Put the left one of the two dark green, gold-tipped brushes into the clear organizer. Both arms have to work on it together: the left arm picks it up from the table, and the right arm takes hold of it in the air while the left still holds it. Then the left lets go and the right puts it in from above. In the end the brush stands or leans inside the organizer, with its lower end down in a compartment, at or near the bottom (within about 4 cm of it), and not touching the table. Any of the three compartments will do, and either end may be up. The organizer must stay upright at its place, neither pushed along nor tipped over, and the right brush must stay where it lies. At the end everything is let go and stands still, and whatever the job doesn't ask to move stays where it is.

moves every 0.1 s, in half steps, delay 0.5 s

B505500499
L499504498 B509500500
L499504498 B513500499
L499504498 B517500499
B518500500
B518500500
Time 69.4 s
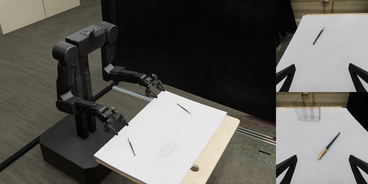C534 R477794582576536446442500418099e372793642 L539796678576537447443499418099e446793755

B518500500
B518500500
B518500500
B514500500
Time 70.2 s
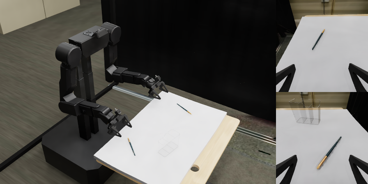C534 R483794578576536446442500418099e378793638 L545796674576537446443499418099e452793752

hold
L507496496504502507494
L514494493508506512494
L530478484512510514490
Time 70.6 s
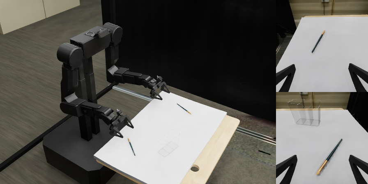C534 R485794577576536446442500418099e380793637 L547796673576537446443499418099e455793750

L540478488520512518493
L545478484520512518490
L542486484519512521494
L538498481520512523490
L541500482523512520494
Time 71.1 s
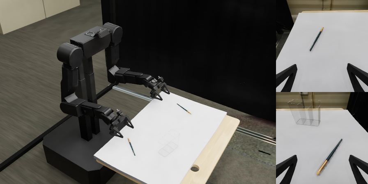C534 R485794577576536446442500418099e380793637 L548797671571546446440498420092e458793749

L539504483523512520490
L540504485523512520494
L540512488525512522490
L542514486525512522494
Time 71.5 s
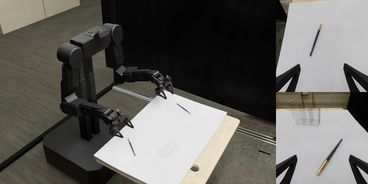C534 R485794577576536446442500418099e380793637 L554793668557564448434499425079e474791745

L538518489523512520490
L532518490521510517493e571456491
L525518495519506514500e559458499
L524516503518506509494
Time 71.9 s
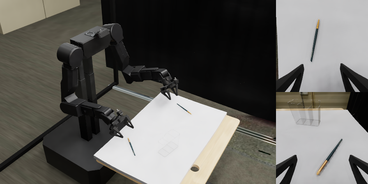C534 R485794577576536446442500418099e380793637 L561794665542579456427500431066e490786740

L519514499513504508494
L515512497510504508500
L515512497510504508500e536468500
L515510497510504508500e540464502
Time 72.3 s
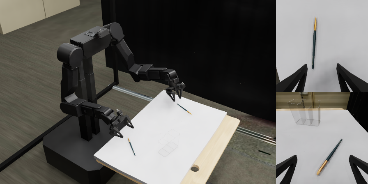C534 R485794577576536446442500418099e380793637 L566796661528589464422499438054e503779735

L519508507512504504500
L512506507505500504500
L506506506
L502504503
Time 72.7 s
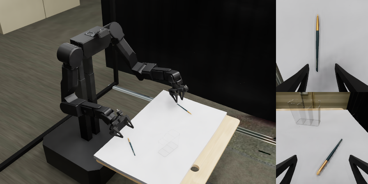C534 R485794577576536446442500418099e380793637 L569798660521593471420499440048e510774733

L502502503
hold
hold
L502500503
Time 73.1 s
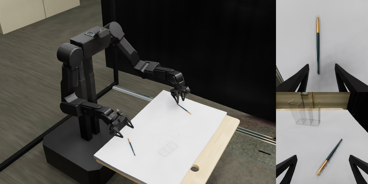C534 R485794577576536446442500418099e380793637 L571799659518595474419500442048e514770733

L502498503
hold
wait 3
L503506501
L503512501
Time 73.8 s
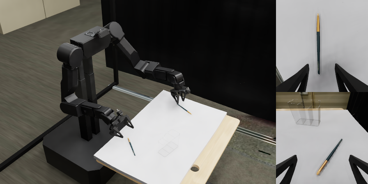C534 R485794577576536446442500418099e380793637 L571799660518595475419500442048e514770733

L504512502
L502514503e512486511
L504514502e516484513
L506512508506500498500
L502512503
L501514497
L501512497e511488505
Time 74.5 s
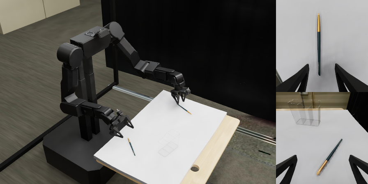C534 R485794577576536446442500418099e380793637 L571801659517595474419499442048e515769733

L499514498e512486507
L505514504
L503512505
L501514502
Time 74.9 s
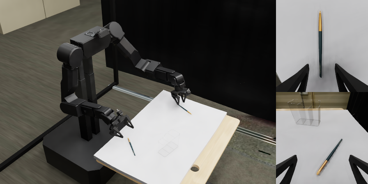C534 R485794577576536446442500418099e380793637 L572803660518595476419500442048e517767735

L500514500
L498514501e509490506
L497516499e511488505
L503516505
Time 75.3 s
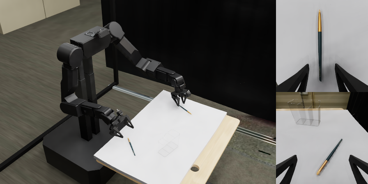C534 R485794577576536446442500418099e380793637 L573805660518595476418500442048e518766736

L503512505
L501510502
L500510500
L500512500500500500492
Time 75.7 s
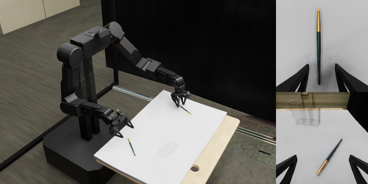C534 R485794577576536446442500418099e380793637 L572807659517595475418499442048e519765736

L497512499500500500492e507490503
L497514499503500501493e509490503
L495516503
L495520503
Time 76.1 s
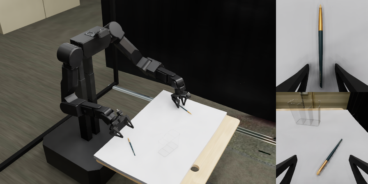C534 R485794577576536446442500418099e380793637 L573809660518595476419500442048e520764737

L495524503
L500500500500500500500
L500500500
hold
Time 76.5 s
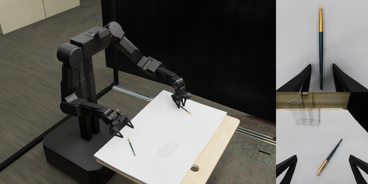C534 R485794577576536446442500418099e380793637 L573810659518595475418500442039e521762737

hold
L498504501500500500462
L498504501500500500462
L498504501500500500476
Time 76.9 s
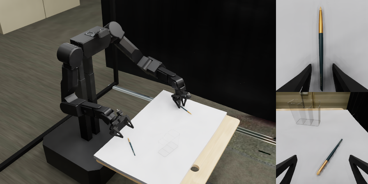C534 R485794577576536446442500418099e380793637 L574810659518595475418500443038e521762737

L498504501
hold
hold
hold
hold
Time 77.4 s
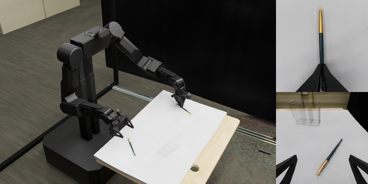C534 R485794577576536446442500418099e380793637 L574810659518595475418500443005e521762737

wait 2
R505484504504494502494 L499490498494504494496
R513468508508486504494 L499480498487508492496
R526436509509478503491 L494468499478512486496
R536414507511472502495 L496452493470514481496
R544412511511472502492 L487448487470518481496
R544422516509474503494 L483450482469518482496
R531448510506482501500 L485466486479512490496
R536456517504482502494 L484472487482510491496
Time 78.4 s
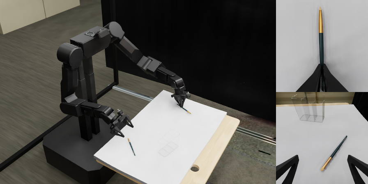C534 R486794580578544455448504415092e381792634 L574808659521593469416501445005e520763740

R544460526512476507495 L482464476475514488496
R544458519507480503500 L482470483480512492496
R547464512507484503495 L482472483480510492496
R548480528513480508494 L479468476476512490496
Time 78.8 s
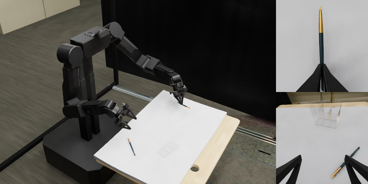C534 R494781582582551474464512408082e389791622 L573801656527582449411501454005e518764747

R551480526510480508500 L475474478480512492496
R558472526509482503494 L476476475480510492496
R562480535513480505495 L474474469477512491496
R564484541516478506500e556468462 L470476467478512493496
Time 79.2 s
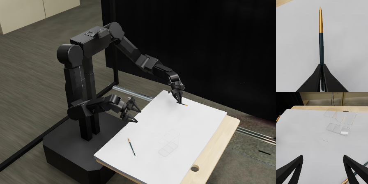C534 R501772587584554489476518405075e398788615 L570796652528572436408501461005e516765750

R567482539513480505494e555462456 L468478464477512494496
R563490532508480509494 L461478454474514493496
R557494527510484508500 L460482452478514496496
R562494531510484508495 L459486453479512497496
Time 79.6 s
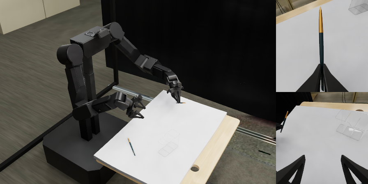C534 R510768592581558504488524404067e408784609 L567792647526559424405501468005e515766751

R566494545512480507495e556458472 L461490454478512496496
R564492541512482507500e553454467 L460498455481512496496
R537500516503490508500 L472506469490508500496
R528506505504496507494 L474504472491506501496
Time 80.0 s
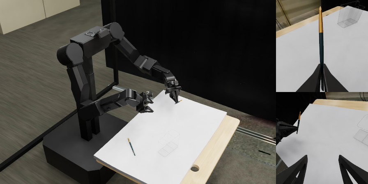C534 R522765600577560521500533405059e420778603 L562787641522544413403501476005e513768750

R529506514505494504494 L477502472490506499496
R531500518507492503500e523470480 L472502469491508501496
R530494523506492501500e522468475 L474502472493506500496
R520500508498496504500 L480498477493504500496
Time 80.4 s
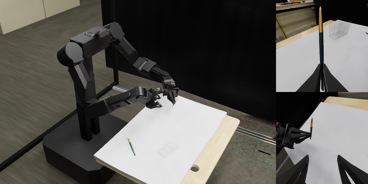C534 R534762608572560535511539409054e430772599 L556783633517529406402501483005e512770747

R512506497501498504500 L482498481494504499496
R512504497 L482500481496504501496
R516500502502498503500e510478483 L482502481496504501496
R514498507501496502500e511474481 L482498481494504499496
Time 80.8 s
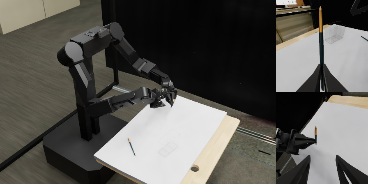C534 R539762611569560541515543411048e434768597 L553783629514523404401501486005e512771744

R510500500 L483500482497504499496
R503504491 L488500486
R502504492 L491498490
R500502493 L491498490
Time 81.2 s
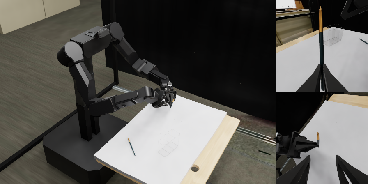C534 R542763612568560542515545412048e437765596 L551782627513519403401501487005e511772743

R501502494 L491498490
R501500494 L491496490
R501500494 L493498493
R501500494 L498498497
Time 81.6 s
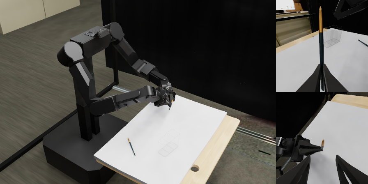C534 R543762614567560543517545412048e438763594 L550783626512517402401500488005e511772742

R499500496
hold
hold
hold
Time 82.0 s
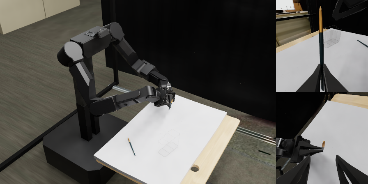C534 R544762614567561543517545412048e438763594 L549783625511517402401500489005e511772741

hold
R513512508503498501500
R526522516
R524522518
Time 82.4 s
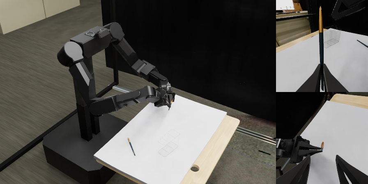C534 R543762613567561543516544412048e438762594 L549783625511517402401500489005e511772741

R522516526
R522510526
R520512523501498502500
R518510519
R517508518
R515508519
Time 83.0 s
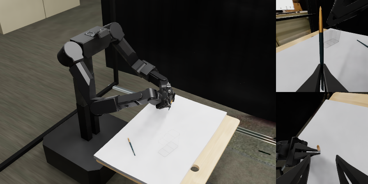C534 R546766613566561544516546412048e440762594 L549783625511517402401500489005e511772741

R515508519
R513506520
R512502518500498500490
R511500517500498500490
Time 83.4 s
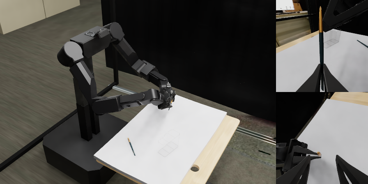C534 R549768615566561545516547413048e442761596 L549783625511517402401500489005e511772741

R508500516500498500487
R507498514499498498493
R505498514
R505498514
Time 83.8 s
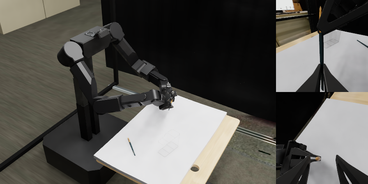C534 R551770616565561545516547413046e443761596 L549783625511517402401500489005e511772741

R503498512
R503498512
R503498512500498500470
R503498508500500500470
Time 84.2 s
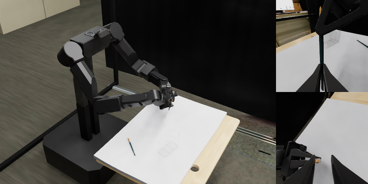C534 R552770617565561545516547413030e444761597 L549783625511517402401500489005e511772741

R501500504500500500484
R499500498500500500495
R499500498500500500495
R499500498500502500495
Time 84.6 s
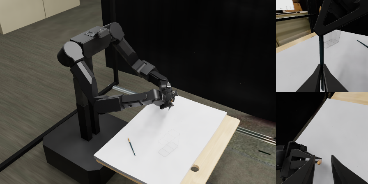C534 R552770618565561545516547413023e444761597 L549783625511517402401500489005e511772741

hold
Re497496492
Re497494492
hold
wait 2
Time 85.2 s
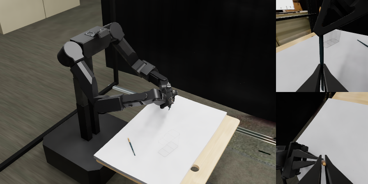C534 R552770619565561545517547413006e445761598 L549783625511517402401500489005e511772741

L497498499497500499526
L498498501497500499526
L498502501500500500520
R499498496
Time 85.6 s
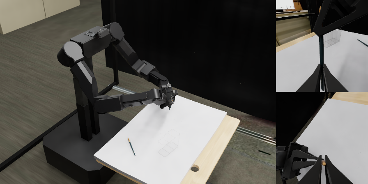C534 R553770619566561545516547413006e445761598 L550783625511518402401500489005e511772741

R499498496
hold
hold
R500488493497502499495 L499498513500500500521
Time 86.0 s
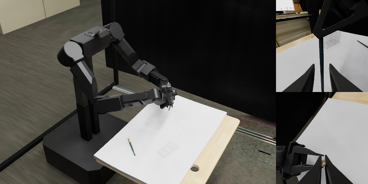C534 R552770619565561545516546413006e445760597 L549783625511516402401500489028e511772741

R500480486494504499495 L498496526500500500521
R498462465487508499495 L497498536501500502513
R494450448480512499495 L504502545
R497458463484508498495 L509500535
